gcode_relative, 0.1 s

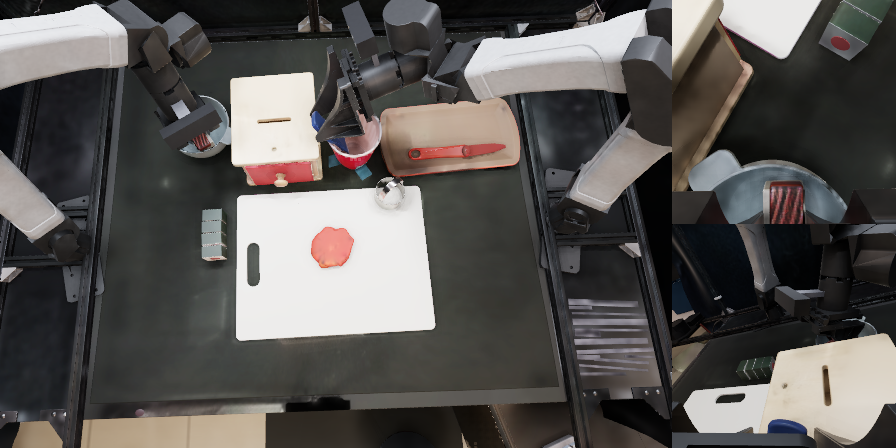R 154 -14 139, -23 94 -23, 93 15 -34, 53. L 210 230 27, -34 -18 -92, -52 86 2, 31. Camera -165 -30 735, 24 0 -97, -6 -100 -1

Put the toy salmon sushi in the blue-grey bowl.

T1 G91 G1 X0.0 Y0.0 Z0.0 A0.0 B0.0 C0.0 S54.0
T2 G91 G1 X0.0 Y0.0 Z0.0 A0.1 B-0.1 C0.2 S0.0
